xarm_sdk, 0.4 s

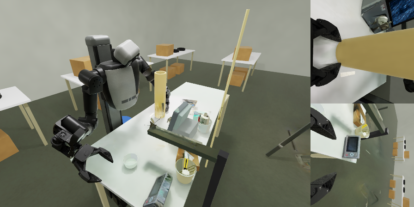R 387 -432 225, 77 32 -55, 39 -92 0, 92. L 93 398 17, 26 -86 -44, -96 -29 -1, 63. Camera 806 -623 807, -54 69 -48, 79 61 -1
right.set_servo_cartesian([387.0, -432.0, 225.2, 180.0, -56.4, 23.0])
right.set_gripper_position(850)
left.set_servo_cartesian([93.5, 398.1, 17.3, -179.2, -63.6, -73.9])
left.set_gripper_position(581)

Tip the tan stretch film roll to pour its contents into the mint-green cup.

left.set_servo_cartesian([99.5, 370.4, 17.4, -179.5, -63.9, -74.0])
left.set_gripper_position(573)
